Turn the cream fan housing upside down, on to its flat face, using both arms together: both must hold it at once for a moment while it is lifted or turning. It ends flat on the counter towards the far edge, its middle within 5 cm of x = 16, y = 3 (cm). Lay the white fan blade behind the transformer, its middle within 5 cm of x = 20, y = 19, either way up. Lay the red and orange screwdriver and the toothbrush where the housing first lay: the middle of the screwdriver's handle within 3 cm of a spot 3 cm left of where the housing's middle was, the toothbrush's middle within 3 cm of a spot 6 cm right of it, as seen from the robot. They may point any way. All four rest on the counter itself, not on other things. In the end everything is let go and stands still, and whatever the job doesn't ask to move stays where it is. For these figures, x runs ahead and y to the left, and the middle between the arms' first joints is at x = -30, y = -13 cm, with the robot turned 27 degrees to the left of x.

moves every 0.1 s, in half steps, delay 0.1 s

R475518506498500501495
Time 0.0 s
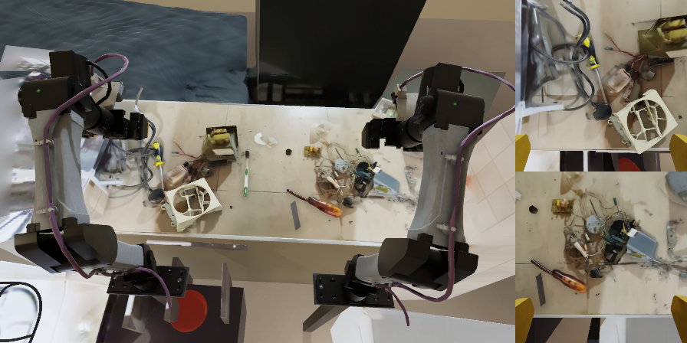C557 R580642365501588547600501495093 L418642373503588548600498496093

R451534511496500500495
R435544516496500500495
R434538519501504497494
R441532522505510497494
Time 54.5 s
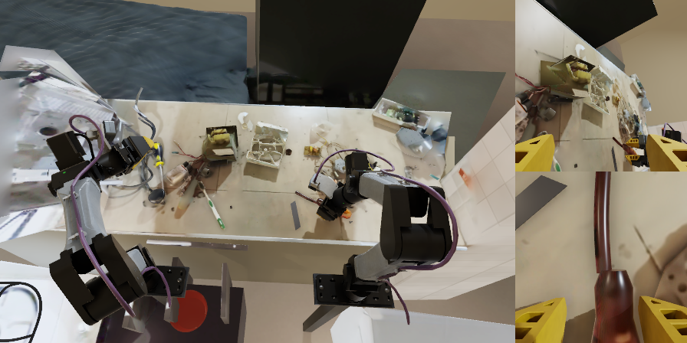C557 R553717360466591521554500584044 L428660375560533573558419489060

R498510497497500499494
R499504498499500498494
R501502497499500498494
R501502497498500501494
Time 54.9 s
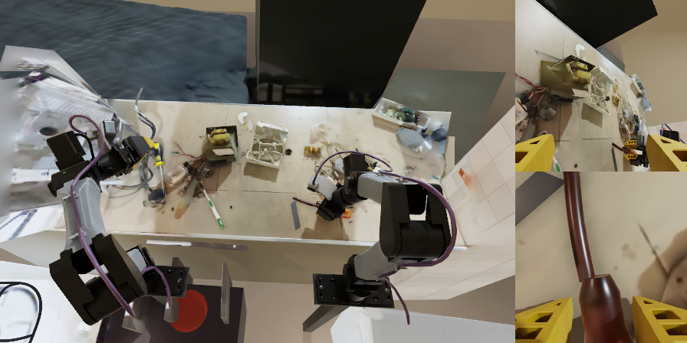C557 R552719360466592521554500584035 L428660375560533573558419489060

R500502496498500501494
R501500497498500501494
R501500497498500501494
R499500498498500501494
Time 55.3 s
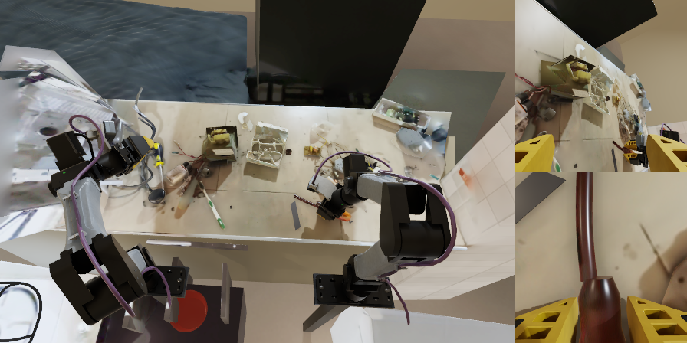C557 R552719360466592521554500584030 L428660375560533573558419489060

R499500498498500501495
R499500498500500500495
R499500498500500500507
hold
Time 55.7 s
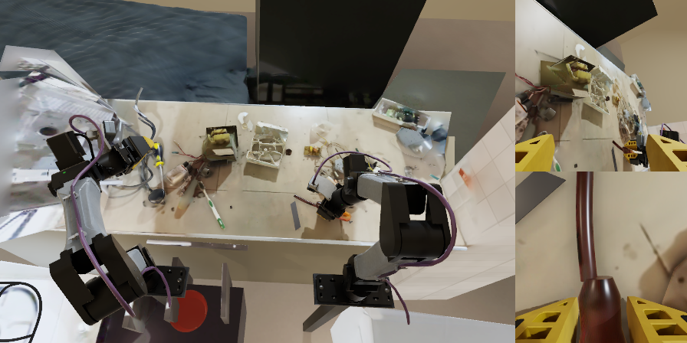C557 R552719360466592521554500584030 L428660375560533573558419489060

R500468500
R502438499
R501408502
R501382509
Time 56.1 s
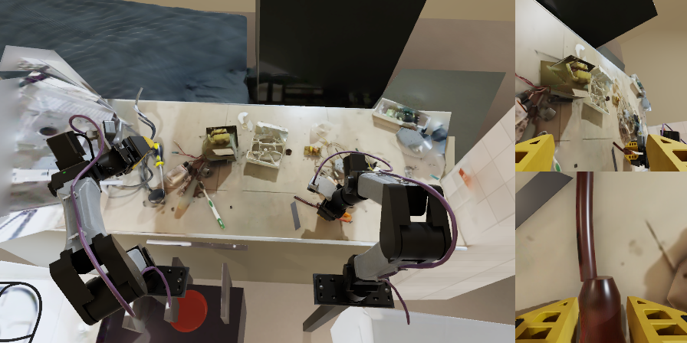C557 R552715358466592519554502584030 L428660375560533573558419489060

R501408509
R501446497
R500476488
R500480493
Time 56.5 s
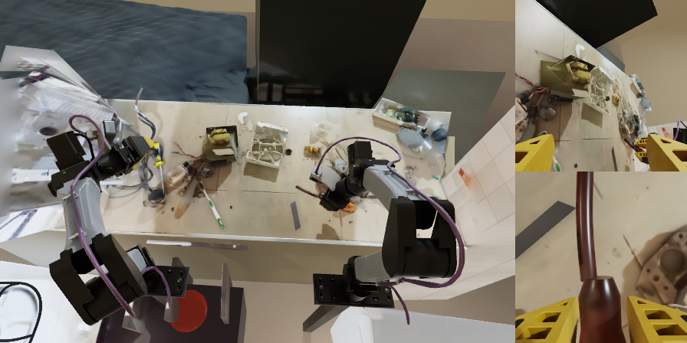C557 R552706359466592520554501584030 L428660375560533573558419489060

R501478502
R501478506
R501478509
R502480511507500500500
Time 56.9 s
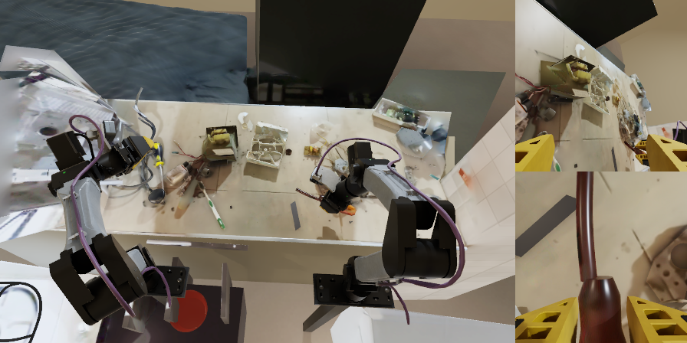C557 R552705359466592519554502584030 L428660375560533573558419489060

R500486507
R500494504
hold
hold
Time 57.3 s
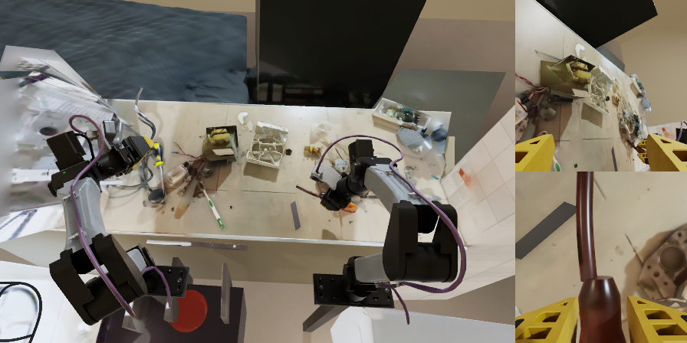C557 R552703359466592521554500584030 L428660375560533573558419489060

hold
R469500500500492500500
R439500500500486500500
R416500500500482500500
R412502502500484500500
R417506506502486499500
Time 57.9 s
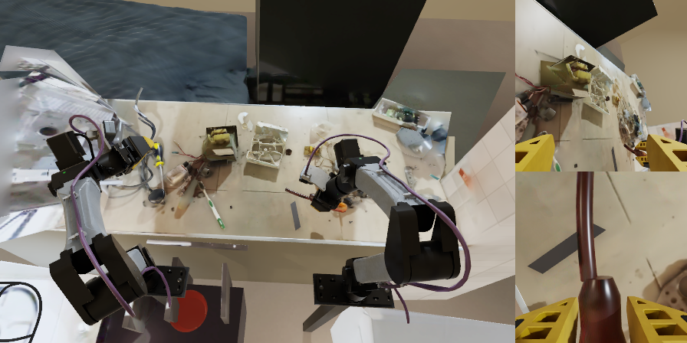C557 R541702357463592516543502590030 L428660375560533573558419489060

R417508510501488497500
R416510516503488498500
R414508520504488500500
R413508523506488499500
